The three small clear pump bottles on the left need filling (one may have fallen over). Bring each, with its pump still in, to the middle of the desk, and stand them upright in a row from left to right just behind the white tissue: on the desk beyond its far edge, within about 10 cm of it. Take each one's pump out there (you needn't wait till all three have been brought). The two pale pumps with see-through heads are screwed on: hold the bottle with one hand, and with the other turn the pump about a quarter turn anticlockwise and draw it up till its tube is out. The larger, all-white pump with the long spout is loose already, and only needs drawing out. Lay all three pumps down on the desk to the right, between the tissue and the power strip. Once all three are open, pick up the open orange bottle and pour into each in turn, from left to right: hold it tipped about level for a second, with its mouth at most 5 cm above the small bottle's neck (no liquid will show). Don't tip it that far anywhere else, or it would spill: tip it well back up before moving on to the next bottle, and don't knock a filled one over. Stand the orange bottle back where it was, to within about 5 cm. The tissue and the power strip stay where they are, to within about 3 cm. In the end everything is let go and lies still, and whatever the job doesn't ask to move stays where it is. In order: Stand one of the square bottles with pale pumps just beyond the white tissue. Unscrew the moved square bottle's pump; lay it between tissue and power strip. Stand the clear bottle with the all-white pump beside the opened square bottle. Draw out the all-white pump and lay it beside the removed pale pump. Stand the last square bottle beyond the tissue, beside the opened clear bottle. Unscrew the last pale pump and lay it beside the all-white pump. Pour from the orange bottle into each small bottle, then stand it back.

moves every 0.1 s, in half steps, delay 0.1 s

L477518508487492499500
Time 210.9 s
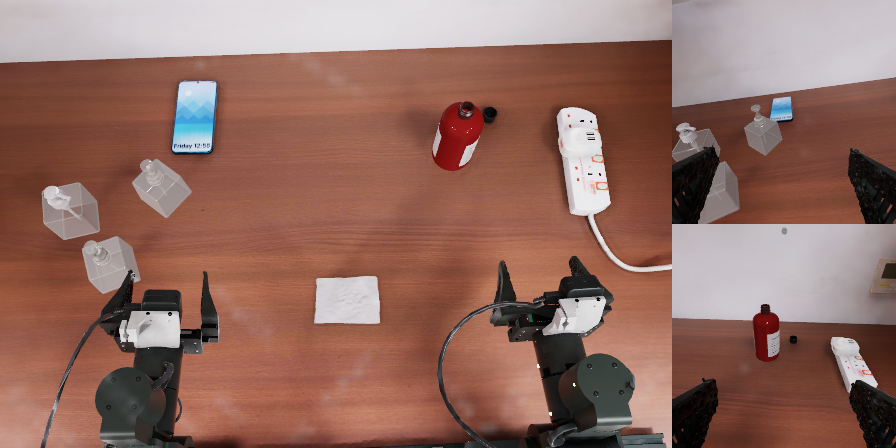C568 R569678310494508600600499506088 L446679305497510599598517501088

L453538518476484496500
L460530514480486497500
L463524511482490496500
L456516513484488493500
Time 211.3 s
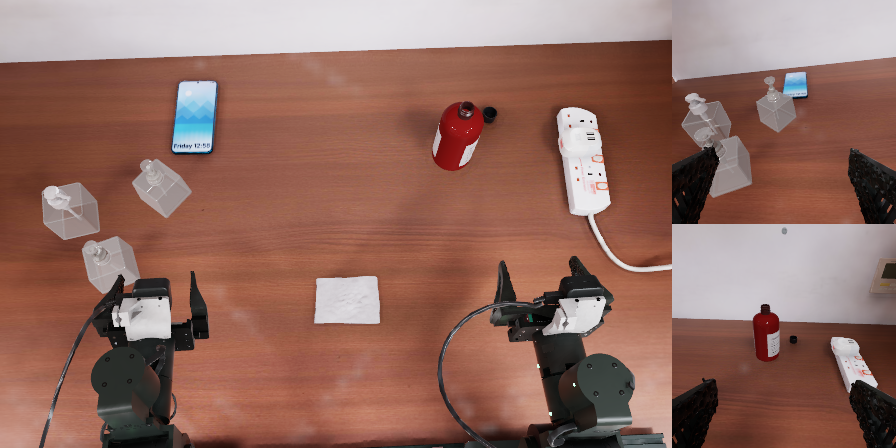C568 R569678310494508600600499506088 L439687307488524596598516509088

L460514514486490494500
L460510514487492493500
L455508514489490492500
L458506514490492493500
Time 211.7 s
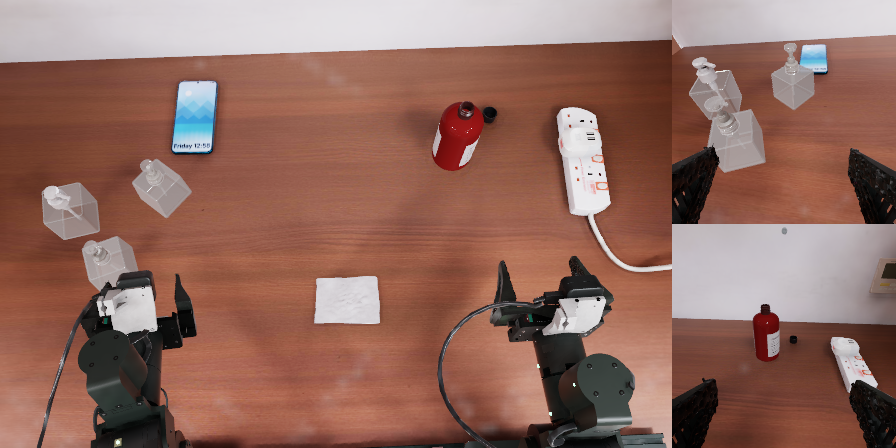C568 R569678310494508600600499506088 L431696307480538590598513517088

L458512511490492490500
L456510510493492490500
L456512510492492492500
L473496513
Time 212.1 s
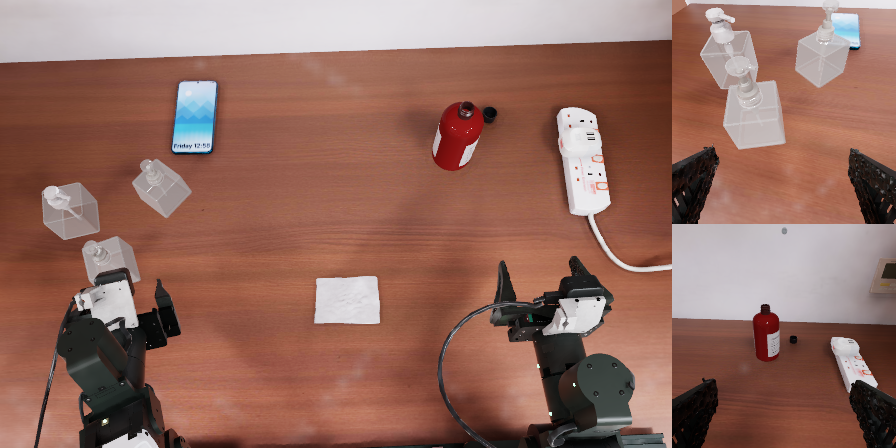C568 R569678310494508600600499506088 L423704306475550583597507525088

L477488514501500499500
L475486514504498499500
L473490513503498497500
L477490511503498497500
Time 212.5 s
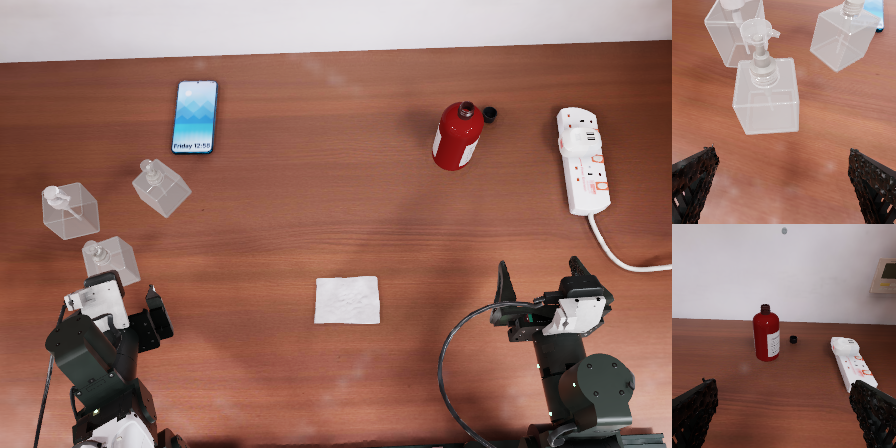C568 R569678310494508600600499506088 L419709305474557578596503529088

L480486514503500500500
L482482516
L480480517506502503500
L482482516504500501500
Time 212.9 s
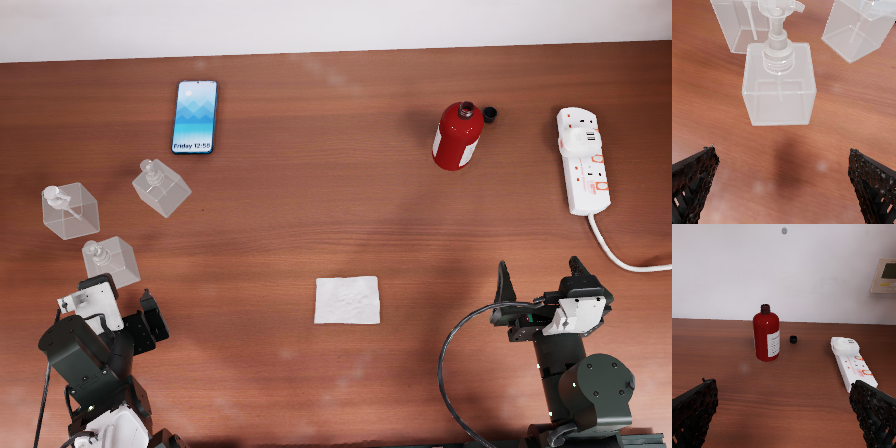C568 R569678310494508600600499506088 L417712304474560576595501532088

L482484516
L483480517506502503500
L487476518506502503500
L490472518507504504500
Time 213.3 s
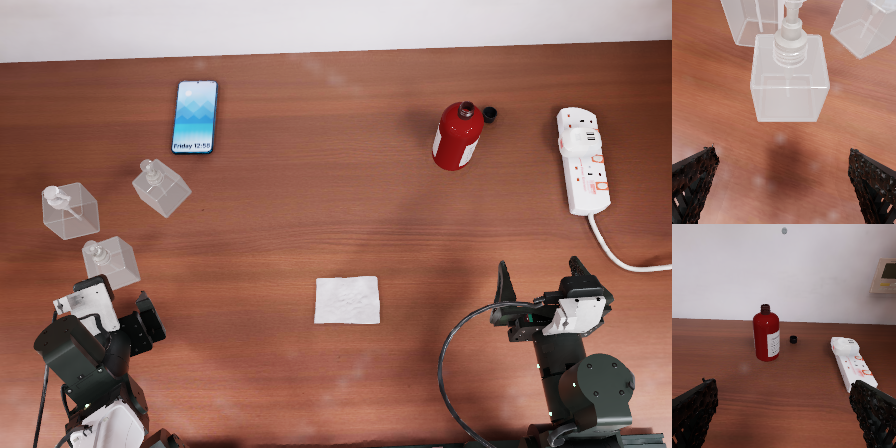C568 R569678310494508600600499506088 L415713304473561574594500534088

L490474518507504504500
L491476517507504504500
L491476517507504504500
L491476517507504504500
L491476517507504504500
L491474517507504504500
L491474517507504504500
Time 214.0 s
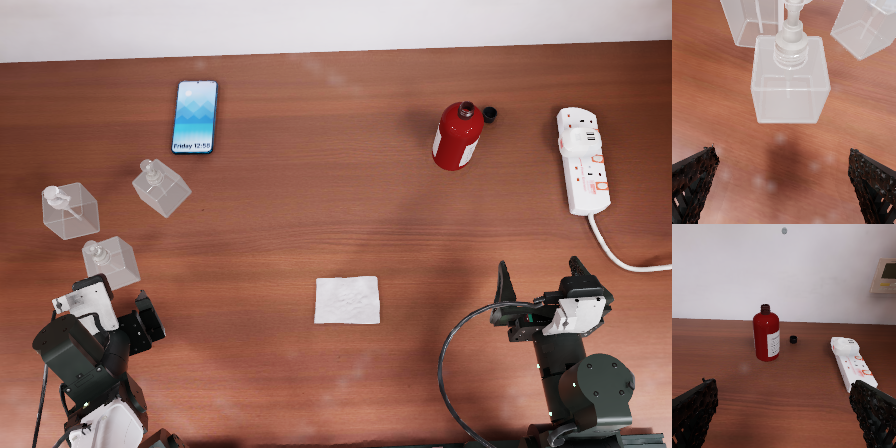C568 R569678310494508600600499506088 L415713304474562574594500534088

L491474517507504504500
L491474517507504504500
L491474517507504504500
L491474517508504506500
L494480514506504506500
L497488508
L497488508
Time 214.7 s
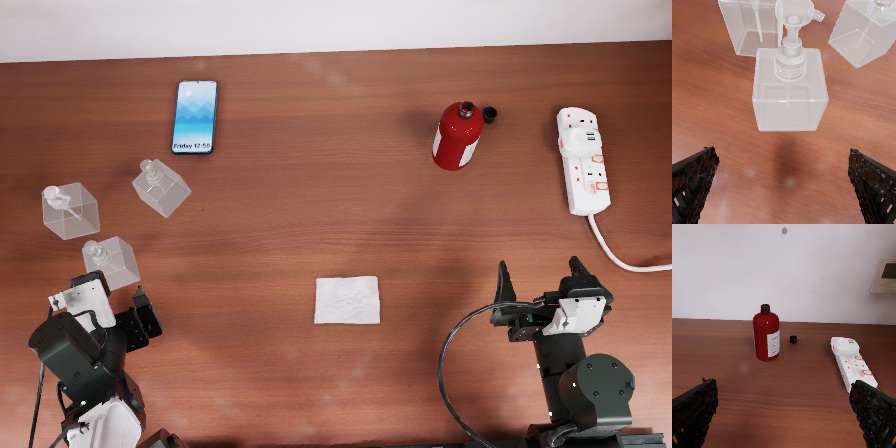C568 R569678310494508600600499506088 L414712305474560576594500533088

L497488508
L497488508
L499490507
L499490507
L497492506
L497492506
L499492504
L499492504
L499492504
L493506530511498506500
L487522555520496509500
L499544533507494499500
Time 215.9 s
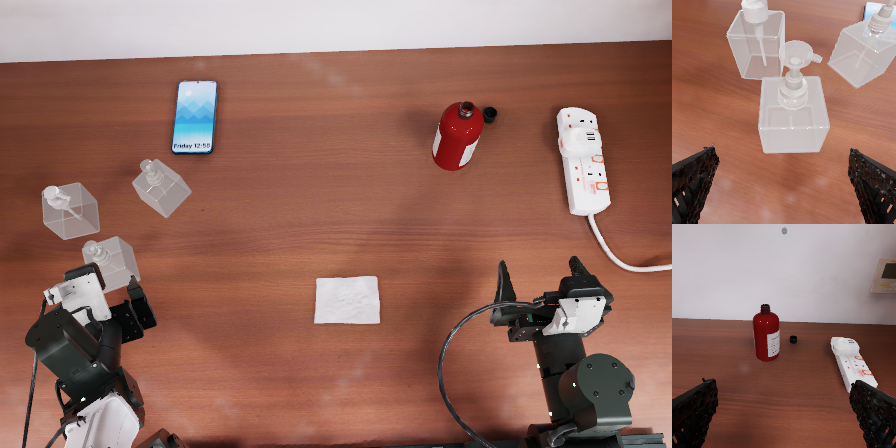C568 R569678310494508600600499506088 L411707311470550581595504532088

L504562516499490490500
L493540530511488497500
L490538533516488499500
L490536527514486497500
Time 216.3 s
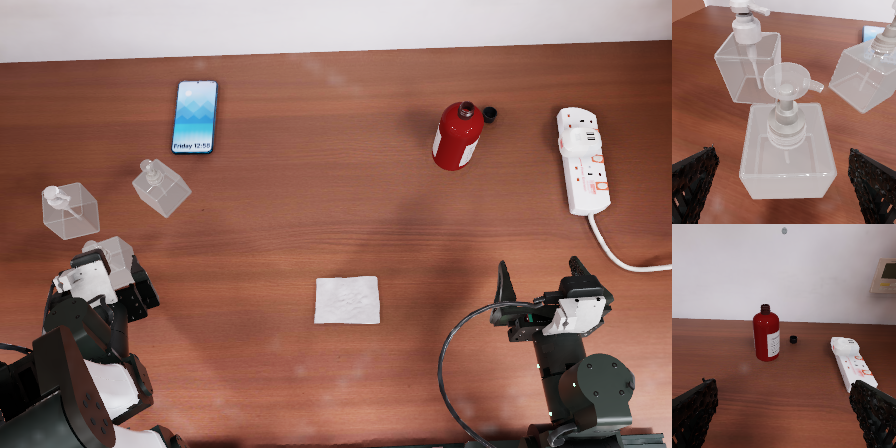C568 R569678310494508600600499506088 L410712319468541585594503533088

L493522513508488497500
L497518503500492494500
L500510494499494496493
L500504497500496497493
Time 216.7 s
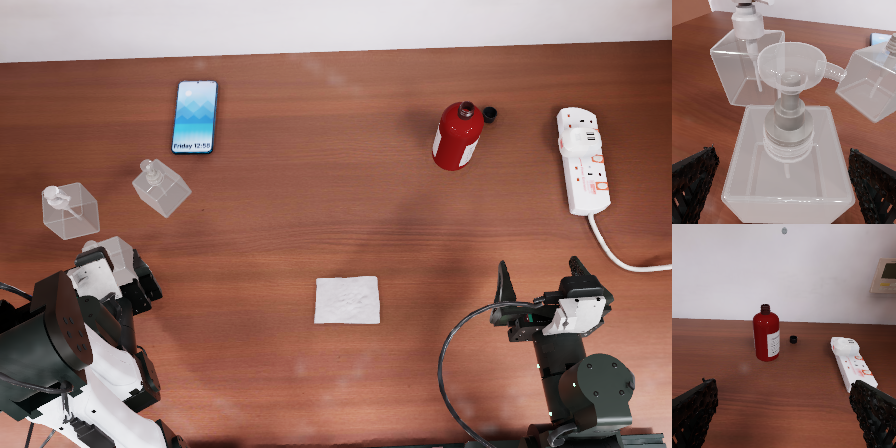C568 R569678310494508600600499506088 L409715321465537586593502537087

L503506497499496496486
L503506497499496496486
L503506497499496496486
L503506497499496496486
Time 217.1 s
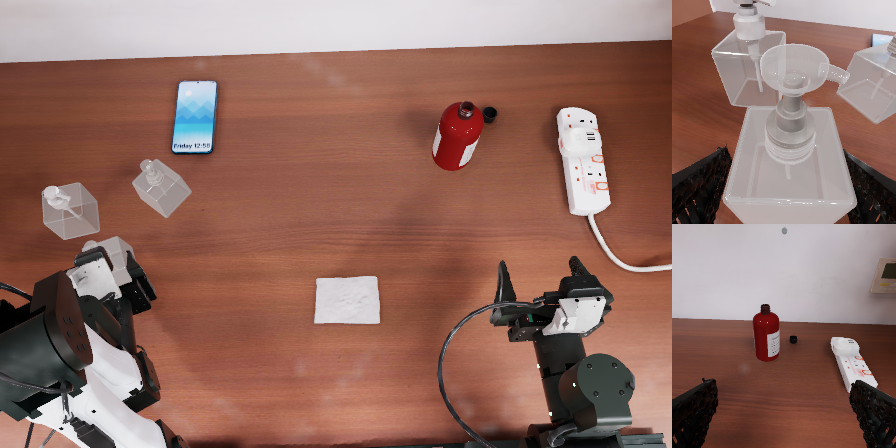C568 R569678310494508600600499506088 L409715321465536586593502537068

L503506497499496496486
L503506497500496497486
L504504496500496497486
L504506496499498496486
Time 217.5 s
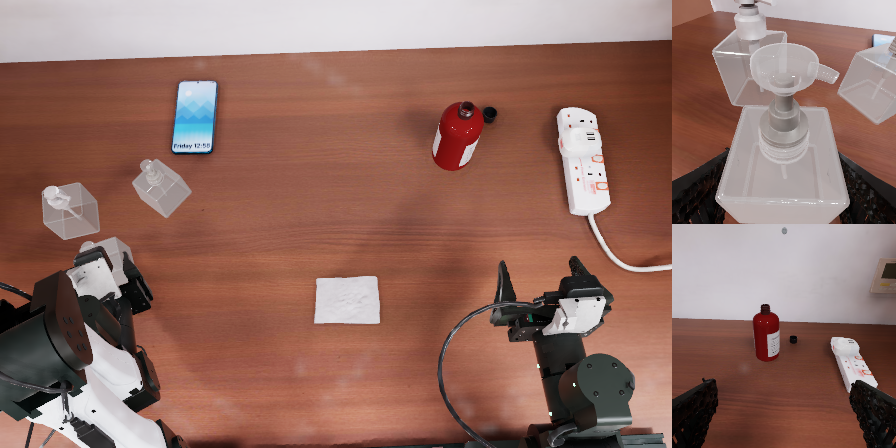C568 R569678310494508600600499506088 L408715321464536586593502538060

L504506496499498496493
L504504496499498496493
L508476497499512496493
L514446497499528496490
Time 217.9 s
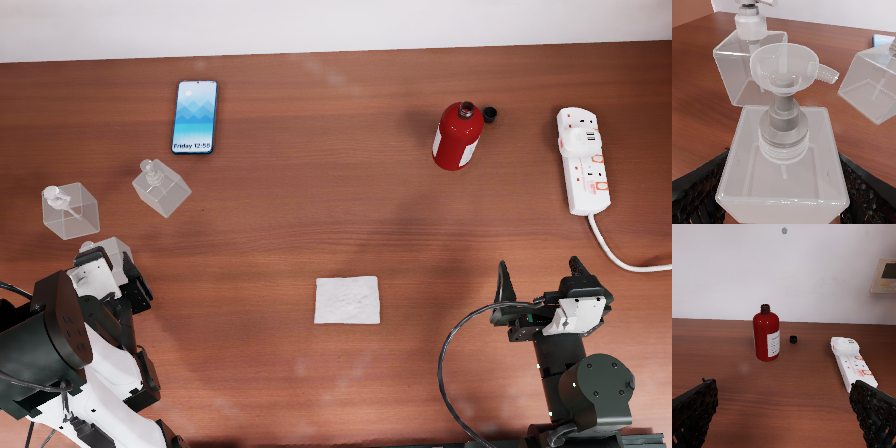C568 R569678310494508600600499506088 L408715322465537586593502537060

L520442500503530500490
L544432513511542506490
L566442516507550504490
L583452516507552504490
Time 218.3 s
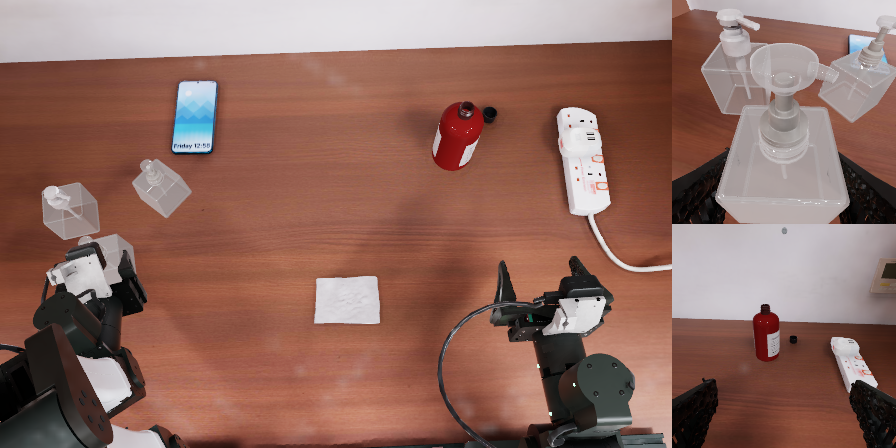C568 R569678310494508600600499506088 L412709321479541588597499524060

L592454521513550507490
L590474520507544504490
R497496500493500507500 L599488514504542501490
R493492501484498516500 L598488513506540503490
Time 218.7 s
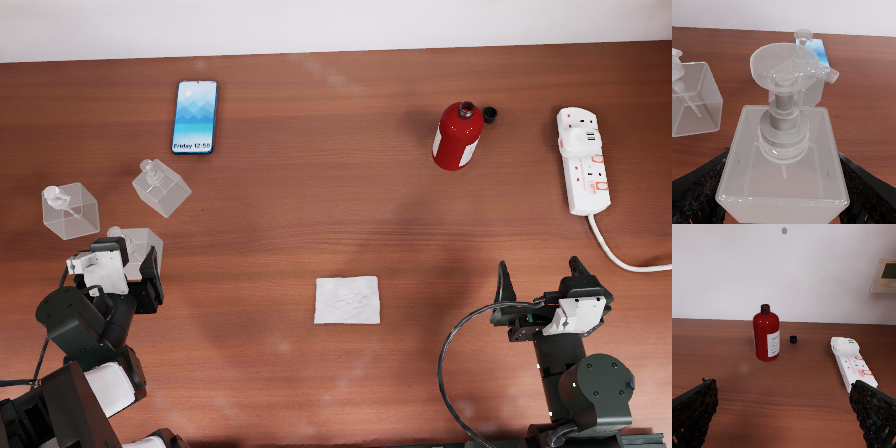C568 R569678310494508599600499506088 L424705323499539592600499501060

R489484500480498523500 L598490510504538501490
R486466500482498527500 L598492507504538501490
R486460503483500528500 L599494506504538501490
R487462504483502528500 L598496504501538501490
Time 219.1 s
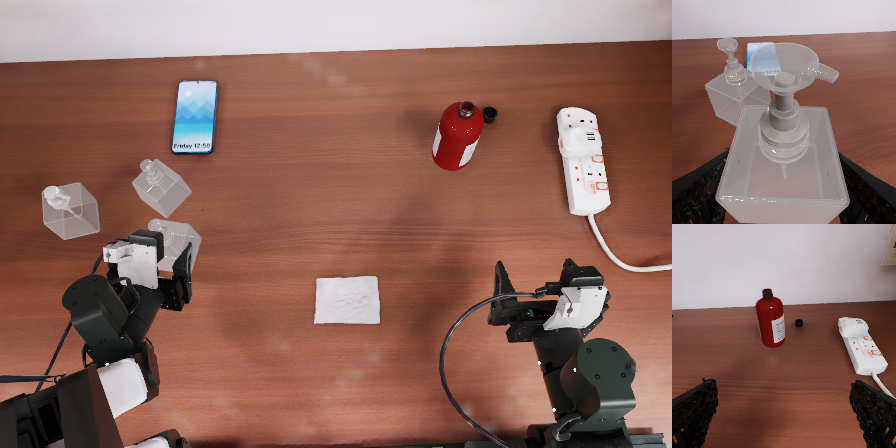C568 R567679310493521597599509506088 L439704326518538591598499481060

R484466507483502528500 L598498504501538501490
R484466507483504528500 L595498507501536501490
R486466508482504527500 L593496511503536500490
R489466511482506527495 L593498511503536500490
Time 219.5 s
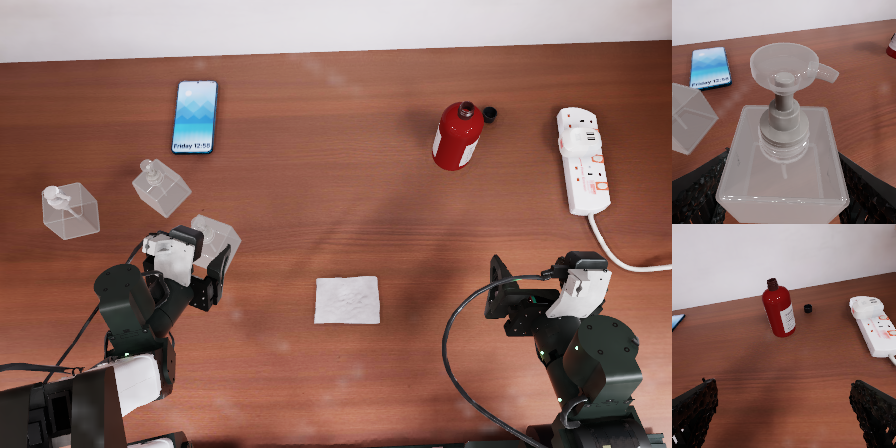C568 R565678311489533594598522504088 L454704327535538585592500462060

R489464514482508527495 L595498510503538500490
R484466513480508525500 L593498509503536500490
R484468516480508525500 L595498507503538500490
R486468517480510525500 L595500507503538500490
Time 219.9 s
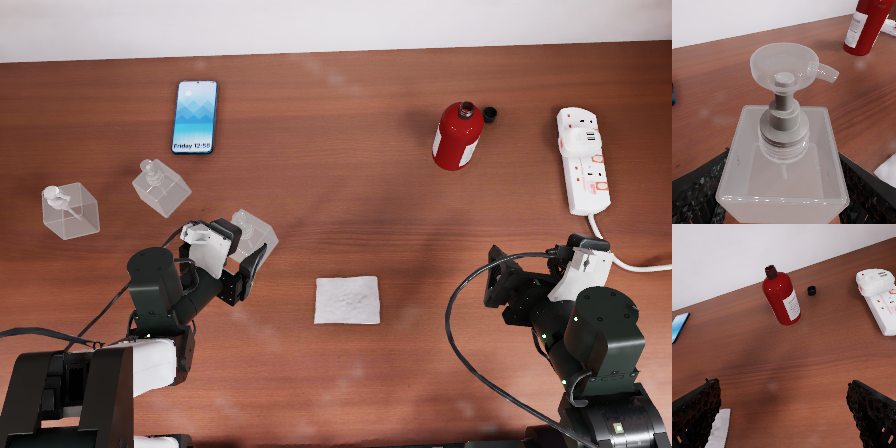C568 R563676312487545588594533497084 L469704329551538577584499445060

R486470520480512525500 L595500507503538500490
R483470520480512525500 L595502504500538500490
R482470521482512524500 L596502503500538500490
R483472523480512523500 L595504502501538499490
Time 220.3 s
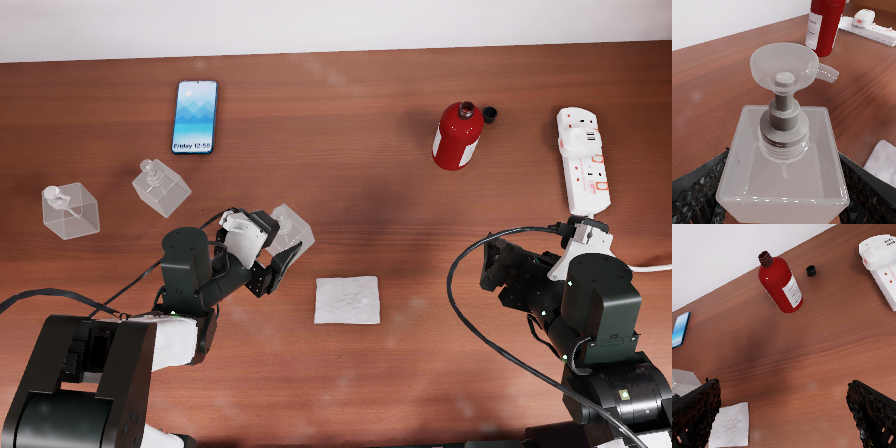C568 R561675315486557581590542486084 L484704331565538566571499430060

R482474524482514521495 L595506502501538499490
R480476525482514521495 L596508500500538500490
R479476524480514520500 L595504499500538500490
R480478525479518518500 L596504497501540499490
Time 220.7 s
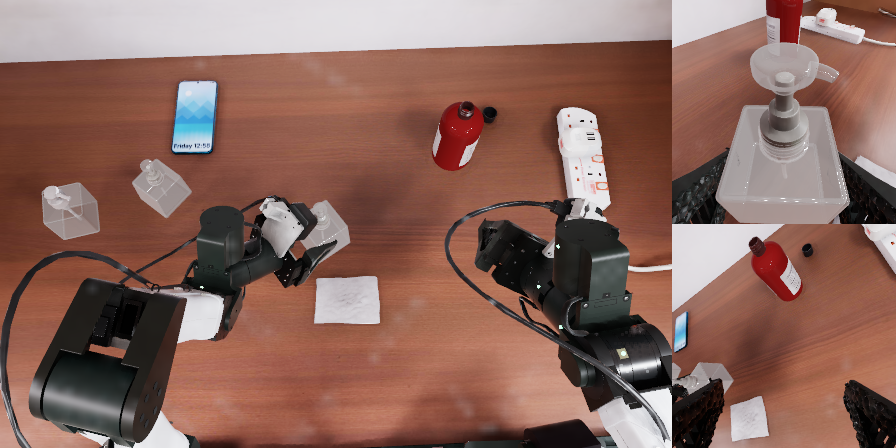C568 R559675317485567573585547475080 L498705333576538553557499418060

R477478528479518518500 L596506497501542499490
R480480528482518518500 L591510494501540499490
R479484533479522518500 L589518493501544499490
R475486534476524518500 L589526490501548499490
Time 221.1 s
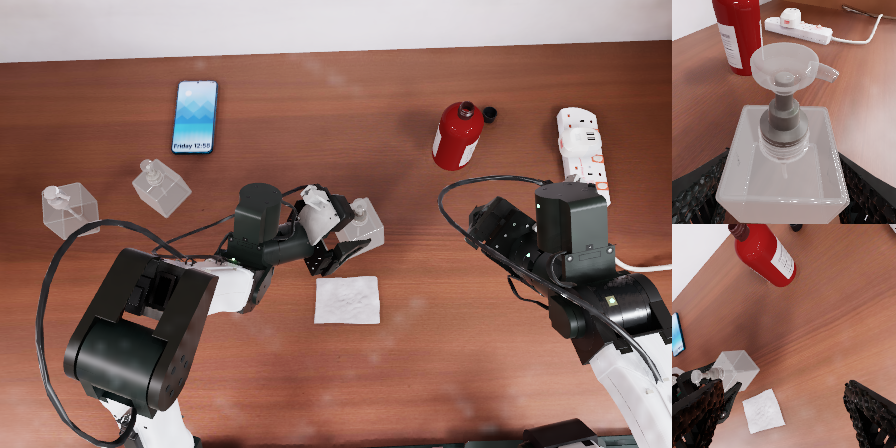C568 R556676321485577562579547460080 L512706335585538537540499408060

R476486530480520514500 L571524489503540500490
R475492531479522513494 L558528485504540499490
R472494534476526513494 L552536484504544496490
R467502541470530513500 L542544486504534496490
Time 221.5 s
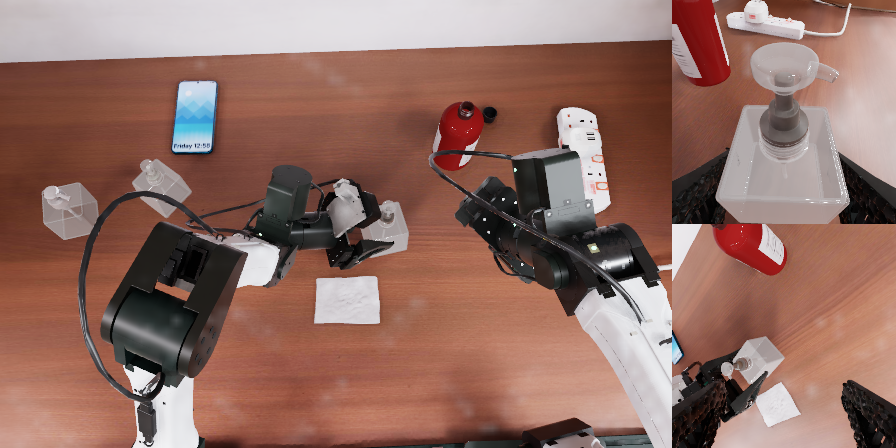C568 R552677324486586550571544445076 L522711336590539520522498403060

R465510541469534511500 L533544479504524496490
R463514542469536508500 L523526477503516497490
R462518541469536506500 L516524479497510500490
R462524538469538503495 L511522480496506501515
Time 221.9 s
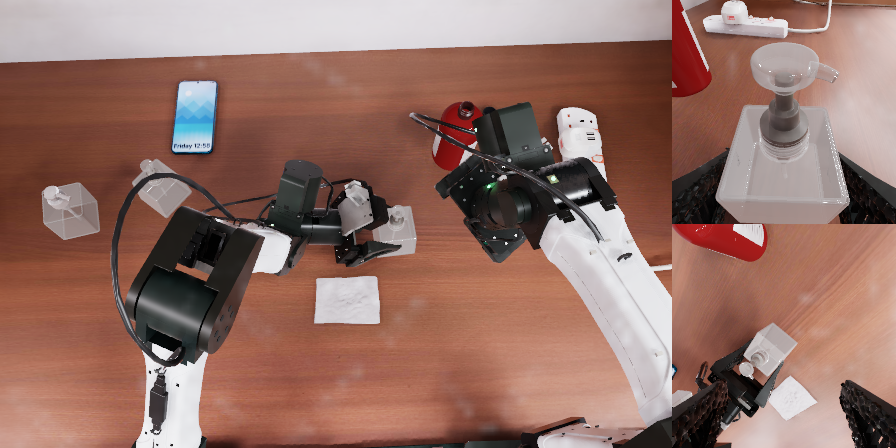C568 R546681329488594532561532427075 L526714336593536512512502401060

R463528537470540501495 L509522480493506501515
R463534534472540497500 L506518480494506489511
R462538532472540494500 L500510483497506477500
R462544527472540491500 L492514477490506470500
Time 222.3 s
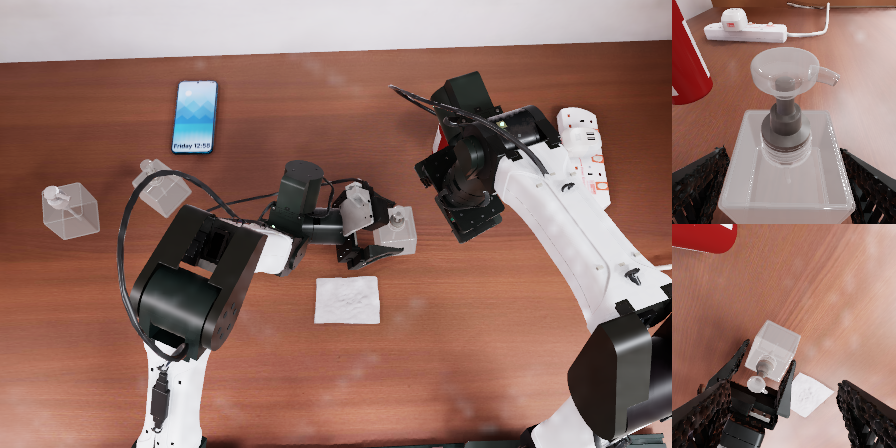C568 R541688334493599514547515413070 L527713337594531513511507401074

R463548525472542489500 L484526467479506470500
R462548516483530491500 L483532469470504482500
R460544508494520494500 L487534470467504493500
R469528503501512496500 L494524475475504497500
